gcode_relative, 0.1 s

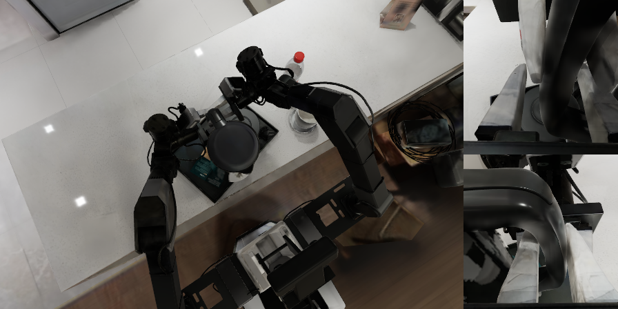R 442 -33 253, 1 98 -21, 100 -2 -6, 24. L 445 -60 210, -1 -99 -10, -100 1 0, 50. Camera 174 56 955, 20 -12 -97, -51 -86 0

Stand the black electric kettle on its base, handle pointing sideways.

T1 G91 G1 X0.0 Y0.0 Z0.0 A0.0 B0.0 C0.0 S0.0
T2 G91 G1 X0.0 Y0.0 Z0.0 A0.0 B0.0 C0.0 S44.6
